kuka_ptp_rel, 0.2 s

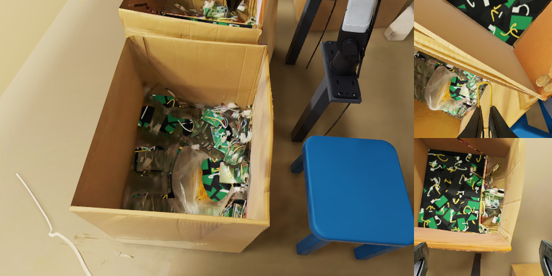R joints -13 77 98 -84 -7 -11, 275 -252 729, 46 2 -89, 0 -100 -2, 98. L joints -20 104 84 -70 -4 43, 320 107 532, 4 7 -100, -89 -45 -6, 8. Camera 335 753 1014, 3 -45 -89, -100 -8 0

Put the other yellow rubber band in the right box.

L: PTP_REL {A1 -3.93, A2 3.05, A3 2.21, A4 0.36, A5 0.42, A6 -1.44}
L: GRIP(3.5)
